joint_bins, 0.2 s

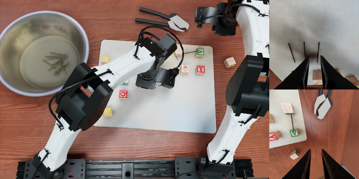R joints -7 123 109 -58 -1 -91, 488 -317 135, 31 -4 -95, 94 -12 32, 26. L joints -45 132 102 -60 -1 58, 315 -62 31, 1 -1 -100, -97 22 -1, 27. Camera 16 -7 856, 31 -1 -95, -1 -100 1

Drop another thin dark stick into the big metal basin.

128 128 128 128 128 128 68 128 128 128 129 128 128 68
